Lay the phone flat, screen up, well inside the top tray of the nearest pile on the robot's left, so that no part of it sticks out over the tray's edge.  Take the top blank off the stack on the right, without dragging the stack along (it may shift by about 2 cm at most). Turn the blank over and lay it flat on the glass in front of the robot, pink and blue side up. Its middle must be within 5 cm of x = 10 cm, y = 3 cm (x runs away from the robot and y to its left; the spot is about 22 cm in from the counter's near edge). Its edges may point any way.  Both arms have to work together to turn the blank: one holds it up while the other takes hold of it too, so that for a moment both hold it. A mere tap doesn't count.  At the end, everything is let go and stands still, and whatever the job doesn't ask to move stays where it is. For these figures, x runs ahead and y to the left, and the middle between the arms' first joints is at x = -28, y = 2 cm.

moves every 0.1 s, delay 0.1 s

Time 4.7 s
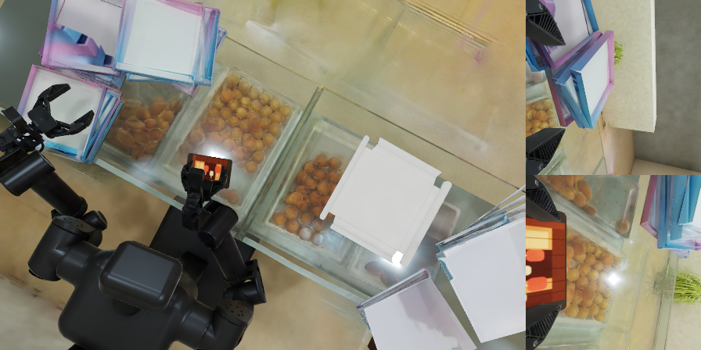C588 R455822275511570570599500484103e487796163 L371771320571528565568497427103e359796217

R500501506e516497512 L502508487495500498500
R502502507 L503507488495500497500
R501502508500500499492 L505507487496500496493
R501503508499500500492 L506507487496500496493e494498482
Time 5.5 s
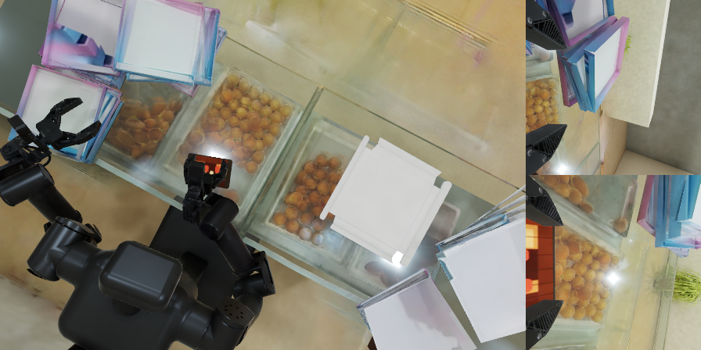C588 R455824281512570570599500484095e493795170 L375776310574529561567481428096e356795206

R501502508 L505506487495500496500e498498486
R501502508 L505506487496500497500e497498485
R500501509e510495511 L502508487495499497495
R500501509e512494512 L504507487495500496495
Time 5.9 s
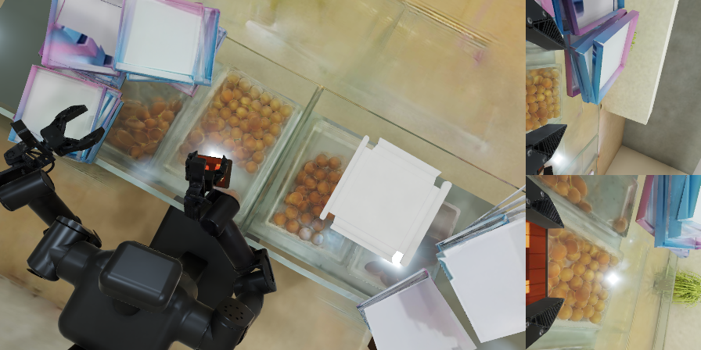C588 R455825284511571570599501484091e495794173 L377779305575528559566473430095e356795202

R503502508 L505506488496500496495
R502502507 L505506488496500497500
R500503507500499500494 L505506487496500496500e498497485
R500502507500500500494 L505506487496500496500e497496483
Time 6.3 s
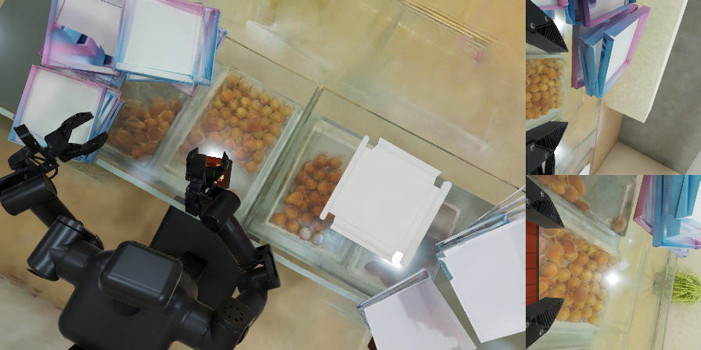C588 R457826287511570570599500484090e498792176 L380780301578526557563465431091e358795197

R500502505500500500495e509495508 L502509486495500497500
R499502504e511494508 L504508487495500497500
R502504503 L505507487495500497495
R500504501 L504507487495500497495
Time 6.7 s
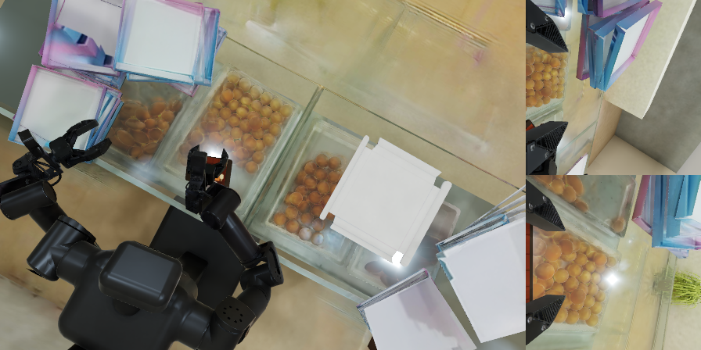C588 R456827288511570570599500484086e500791178 L382783295579526555561458433090e357793191

R500505500 L502508487495499497494
R500505500 L503509487495499497500e484486474
R500506500e508496503 L502510486494500497495
R500506500e509496503 L501510486494500497500
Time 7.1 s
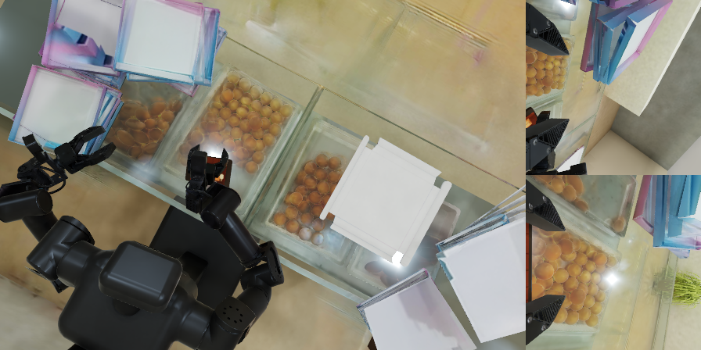C588 R456828288511570570599501484086e500791178 L385785290581525554558450436084e353789183

R502505500 L503508487495499497500e486483476
R500504500 L502510486495499497500e485482475
R500504500 L502511485495500497500
R500504499 L504510486494501497500
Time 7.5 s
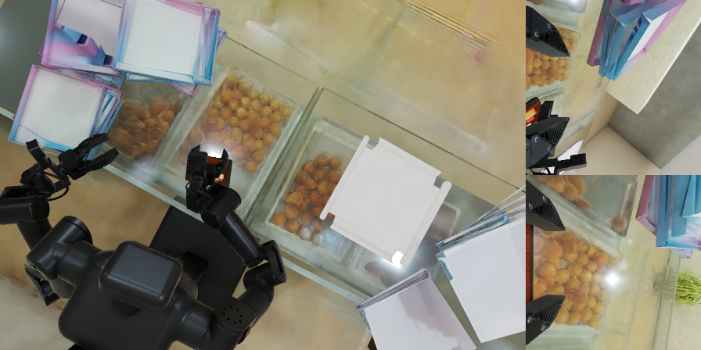C588 R456830288511570570599500484086e502790179 L386787286582523553556444439081e349783175

R500504499e506497502 L504510486494500497500
R500505498e507497502 L505507488495500497500e488481482
R501503498 L504510485494500497495
R500502497 L504509486495500497495
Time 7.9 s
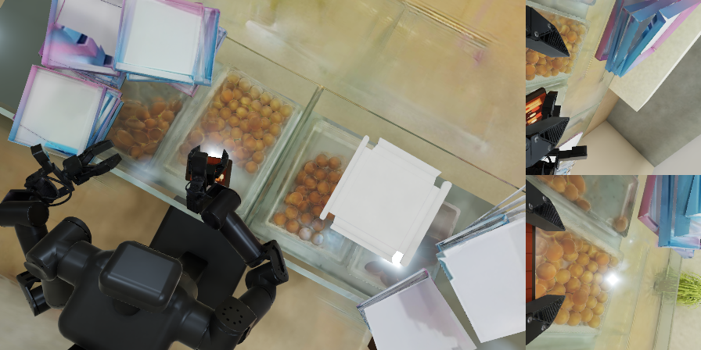C588 R456831288511570570599500484086e504789179 L389789281583523551552437443080e345777169

R499501495 L504508486495500496493
R499501494 L504509486495500497495
R498502495 L504509486495500497500e490481487
R499502495 L505508486495500496500
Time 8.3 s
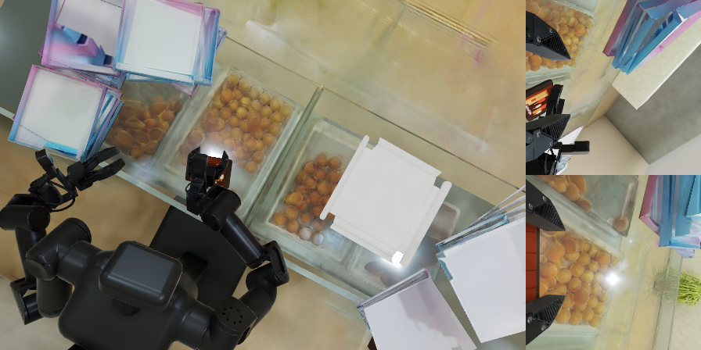C588 R456831287511570570599500484086e504789178 L391791276584520550549431446073e343772164

R499501494e506498499 L504509486494501497500
R498501493e507497499 L505507487495500497500e491483491
R498501493 L505507487495500496500e489480490
R498501492 L505511484494501497500
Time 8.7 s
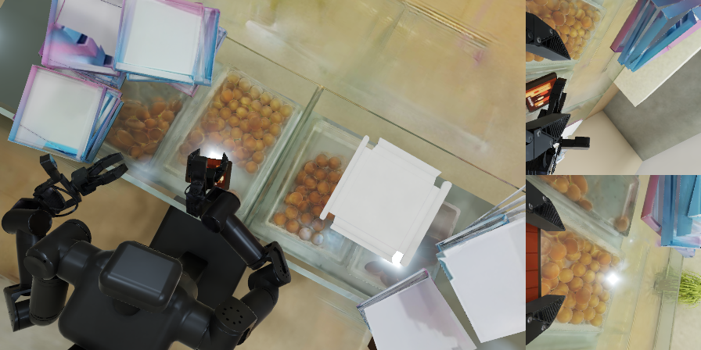C588 R456831284511570570599500484086e506789177 L393794271585519548544425451073e341766160

R498501491499499501500 L504509486495500497494
R497502491 L505506487495500496494e491482493
R497502491498499500500 L505507487495500496495e486478494
R497501491 L505510484494501497500
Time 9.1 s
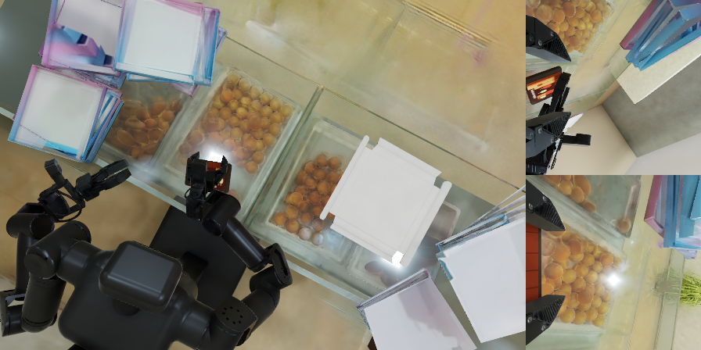C588 R456831281511571570599500485086e507789175 L395796266587517547540420455068e339760157

R497501491 L505508485495500497500
R497501490 L505506486495500496500e491483497
R497501490 L505506487495500496500e485480499
R498501491499499500500 L505510484494501497500
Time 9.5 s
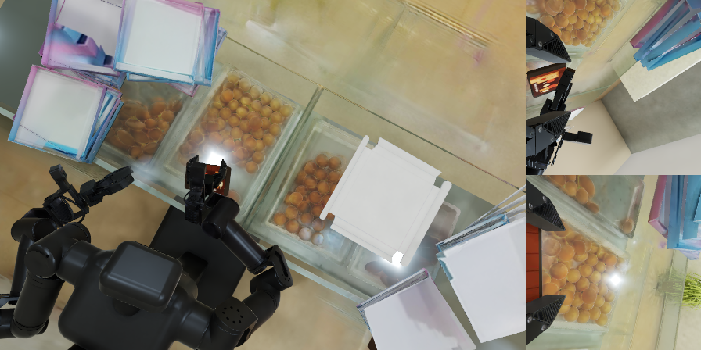C588 R455831278510571569599500485086e507789174 L397798261587515546535415461067e336755155

R498501491 L505508486495501497495
R498501490 L505506487496500496495e489485501
R497502490499499501500 L505507487495500496495e485482503
R497502491 L505510483494501497500
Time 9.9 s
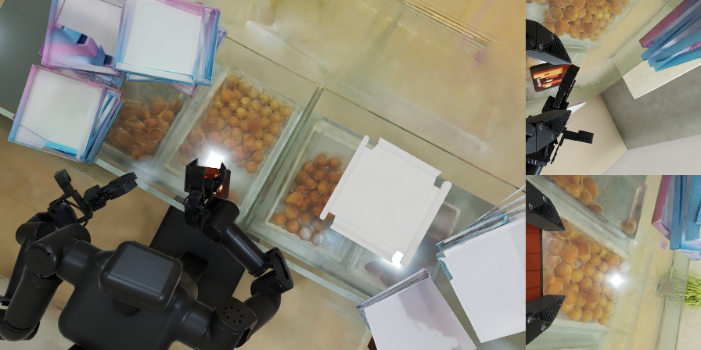C588 R454830275510572569599500486086e508789172 L399801256588513545530411466063e332750155

R497501491 L505508486495501497500
R497501490498499500500 L505506487495500496500e488487504
R497501490 L505506487495500496500e484484507
R498501491e495504490 L506509483494501497500
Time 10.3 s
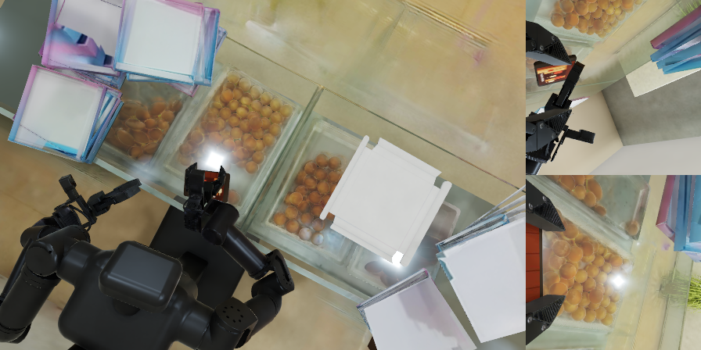C588 R454830272509573568599500487086e508790170 L402803251589511544525408471062e329746156

R498501491e495504488 L505507485495500497495
R497501491 L505506487496500496495e489490507
R498500492 L505507487495500496493e484490511
R500501492 L506508483494502496495
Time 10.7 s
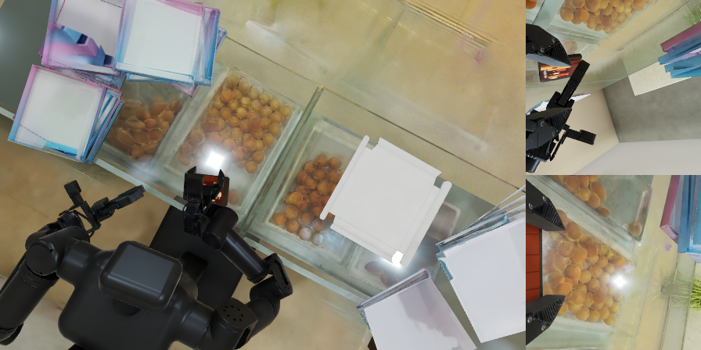C588 R453830269509573568599500487086e507790167 L404805246590509544520405477057e326743158

R499501491 L505507485495501496500
R498501490 L505506487496500497500
R498501491 L506506488496500497500e491495508
R498501491e495503489 L505505487495500496500e489495510
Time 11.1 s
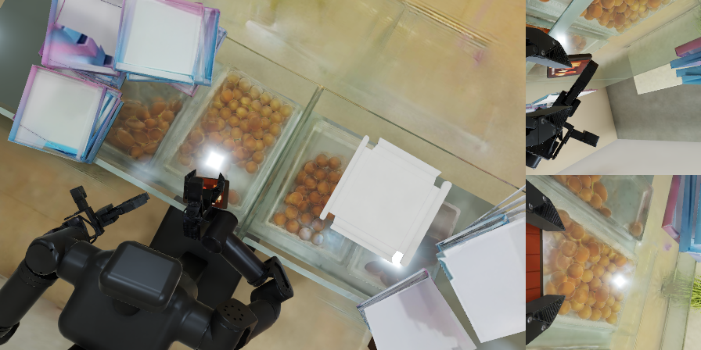C588 R453830265509573568599500487086e507791164 L406807242590506544515403482054e324742159

R498501491e495503488 L506507484494501496495
R497501491 L505507486495500496495
R497500492 L506506487496500496500
R499501491 L506505488496500496500e495501506
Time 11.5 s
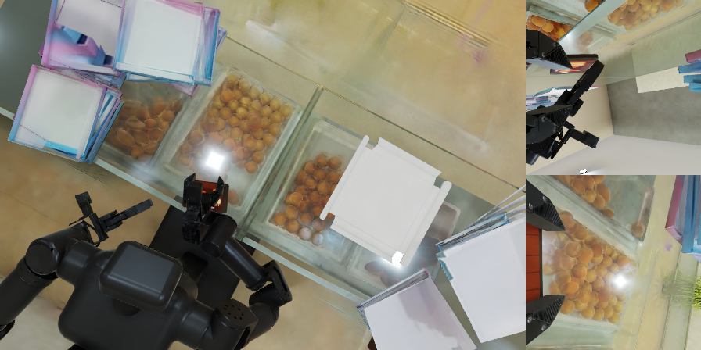C588 R452830262509573568599500487086e507791161 L408810236591504542510401489049e322741161

R498501491 L506505489496500496500e494501508
R498501490 L506506486495501496500
R497501490 L506506487495501496500
R498502491500499500500e496502488 L506505488496501496500
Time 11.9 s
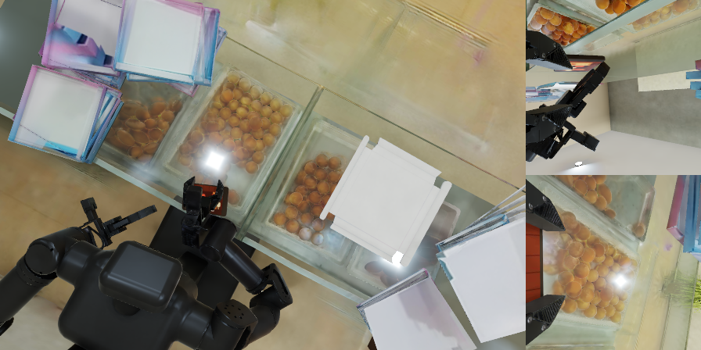C588 R452830259509573568599500487086e507791158 L410813231591502542504400496049e322742162

R498501491e495502487 L506505490497500497495
R499501490 L507507490497500497495
R499501491 L508508492e500507503
R499501492500499501500 L509508494e500508504
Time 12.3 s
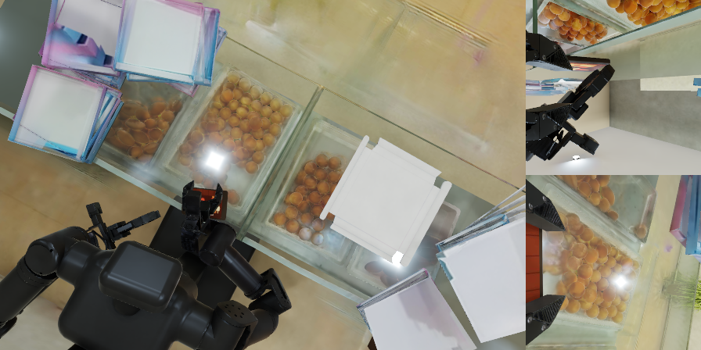C588 R451830256509573568599500488086e506791154 L413815227591500542500400500045e323745162

R497501491 L509508493
R498501491 L509510494
R497501490e495501490 L509510495
R498501491e494501489 L510509496
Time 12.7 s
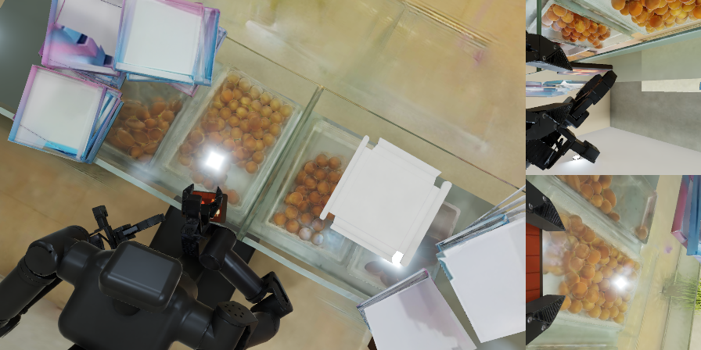C588 R451830253508572569599500489086e507791151 L416819224591501541501400500045e324748163

R498501491499499500500 L509508496
R499500493 L508507496e500507505
R500500495 L506505497e497505506
R499501495 L506505496
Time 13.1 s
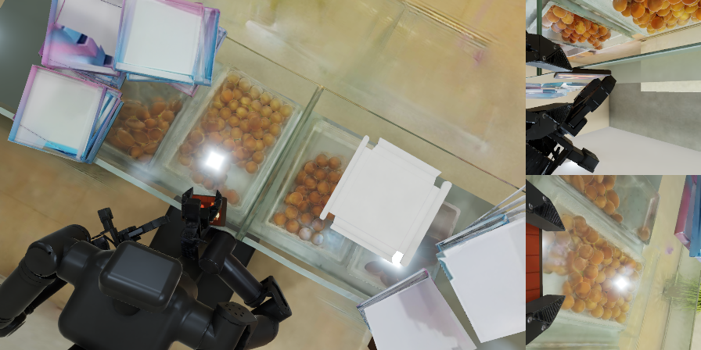C588 R450830250507573568599500489086e506791148 L419822222591500542500400500045e325751162

R498501495 L506506497
R498501494e495501492 L506506497
R499501495e494501491 L505505497
R499501496 L504504498e498504505
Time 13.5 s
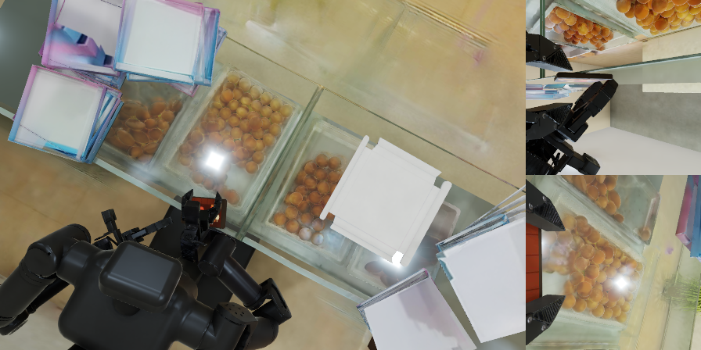C588 R450831248507573568599499490086e506791146 L421824221591500541500400500045e326753163

R499499497 L504504499e497504506
R498499497 L505504497
R499500497 L504503498
R500501497 L503503498
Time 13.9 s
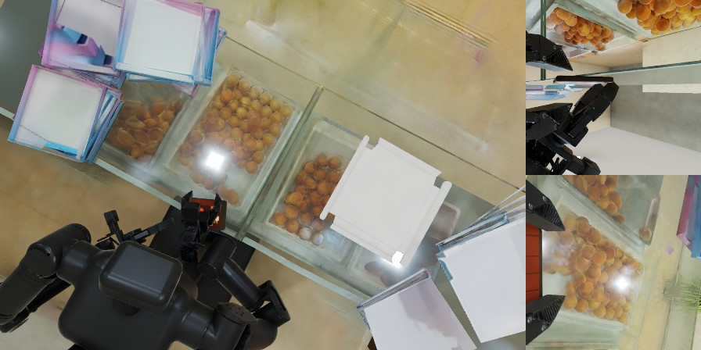C588 R450831247507573568599500489086e505791145 L423826220591500541500400500045e326754164

R499501498 L502502499
R499500498 L502502500
R499500498 L503502500e497503505
R499501497e495501494 L503503499e497504506
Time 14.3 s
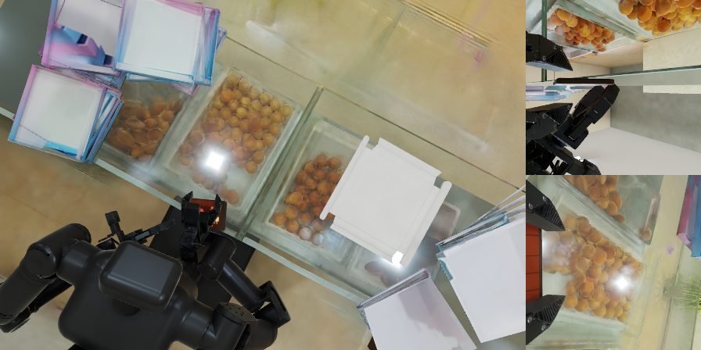C588 R450831247507573568599500489086e505790144 L423827220591500542500400500045e326755164

R499501497e495501493 L504503497
R499500498 L503503498
R499499499 L503503499
R499499499 L503503499
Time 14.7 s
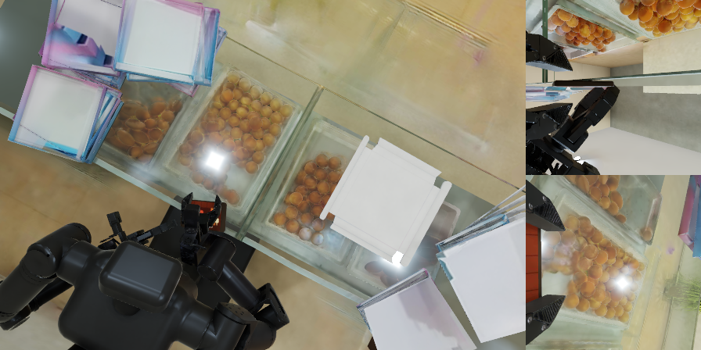C588 R450831246507573568599500490086e504790143 L424828218591500541500400500045e326756165

R499500499 L504503499
L503502499
hold
Le497501504
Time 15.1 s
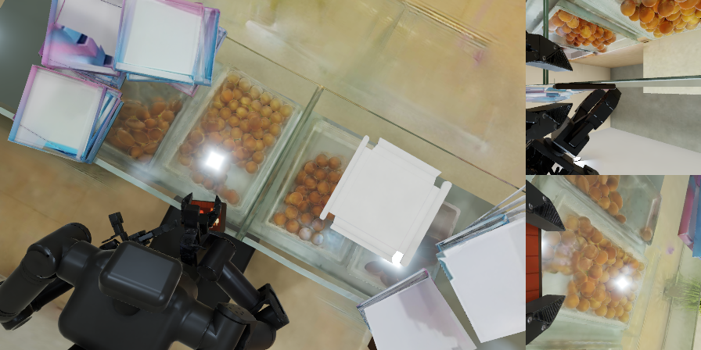C588 R450831245507573568599500489086e504790142 L425829218591500541500400500045e326757165

Le497501504
hold
hold
hold
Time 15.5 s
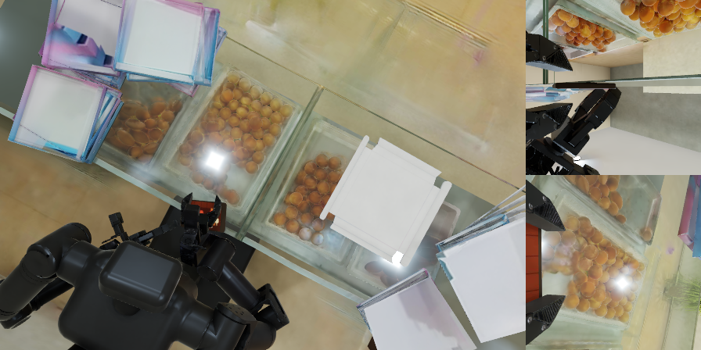C588 R450831245507573568599500490086e504791143 L425829218591500541500400500045e326757166

R500496502 L502500500
R500492504 L504500499
R501489507500499500493 L507500499
R502488507501500500493 L509500499
R504488508501501500495 L509499500
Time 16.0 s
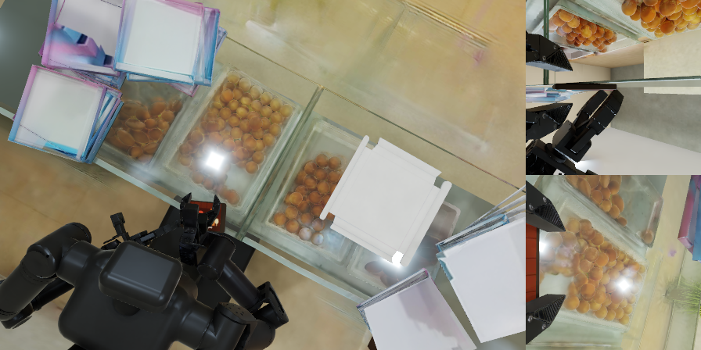C588 R449828246507573568600500491081e503791144 L428829217591500541500400500045e327758166

R502490505501500500478 L508499500
R503490506501501500480e490503499 L507499500
R502491504500501500485e487504498 L506499499e499503504
R501492503501501500494 L506499500e498503504
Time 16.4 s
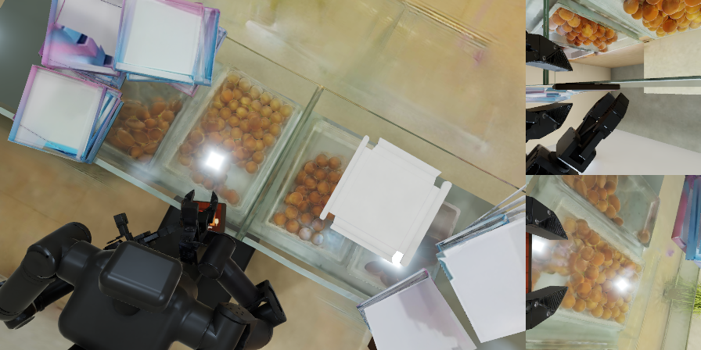C588 R450825247506573568600500491061e501792145 L430829217591500542500400500045e328759165

R501495502 L505500498
R501496501500500500480 L504500499
R501495501500500500480e490503498 L504500499
R502493503501501500485e488503498 L504499500
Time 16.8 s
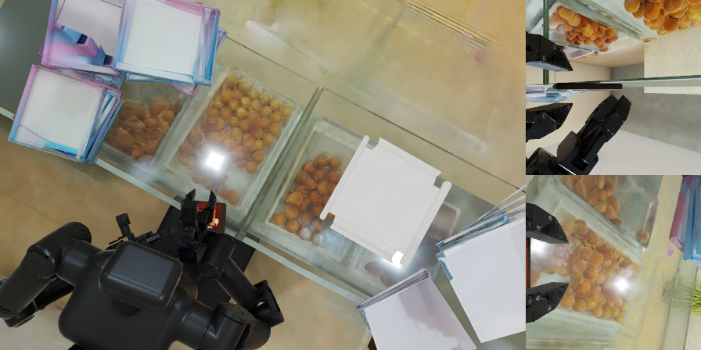C588 R450823248506573568600499491045e499793145 L432829217591500541500400500045e328759166

R501494502500501501494 L504499500
R502495502 L504499500
R502494503 L504499500e498503504
R502495503e489503499 L504499500e498503505
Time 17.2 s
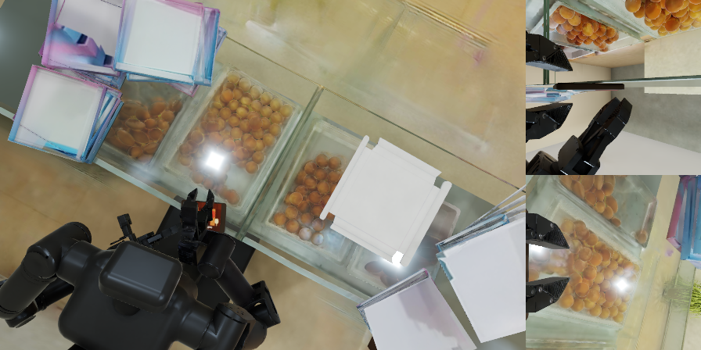C588 R449821248506574568600500491040e496794144 L433829217591500542500400500045e328760166

R502495504501500500485e487503498 L503500499500500500460
R501495502500501500485 L502500500500500500460
R501494502500501500489 L503500500500500500466
R500494502 L503500500500500500485
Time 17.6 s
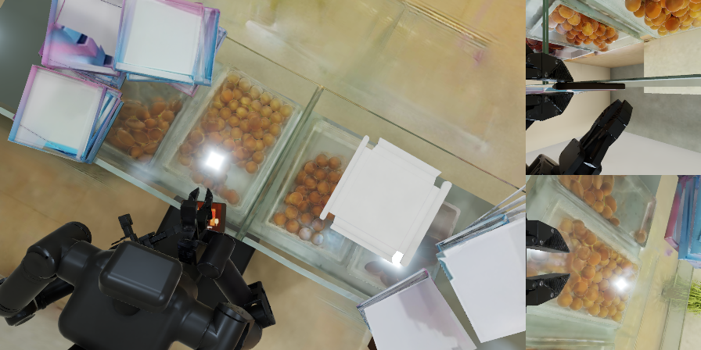C588 R449820248506573568600500491026e493794144 L434829217591500542500400500010e328761167

R502495502 L503499500500500500491
R502496502 L502499500500500500491
R502497502e493501499 L501499500500500499490
R502498502e493501498
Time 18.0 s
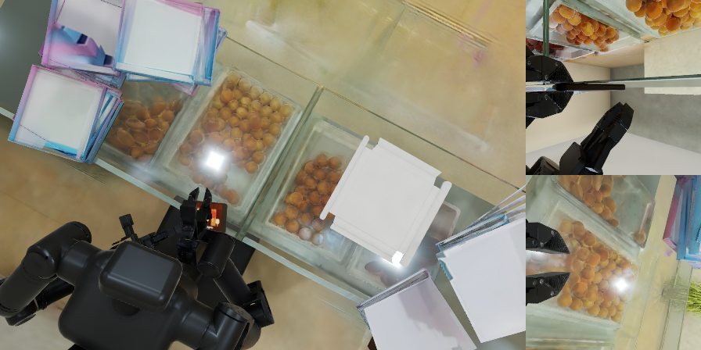C588 R450819249506573568600500491025e491795144 L435829216591500541500400500010e328761167

hold
R501499501
R501499501
R501499501
hold
hold
R501499501
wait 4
R501500501500501501500e500500500
R504501502499503503500e499500498
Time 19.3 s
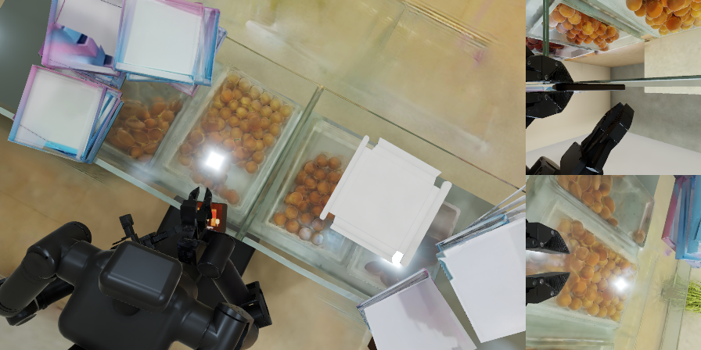C588 R450818249506573568599501490025e490795144 L435829216591500542500400500010e328761167

R508502503498505507500e498499495
R513504504498508511500e497499491
R519504504498511514500e496498488
R525505503497514516500e495498487
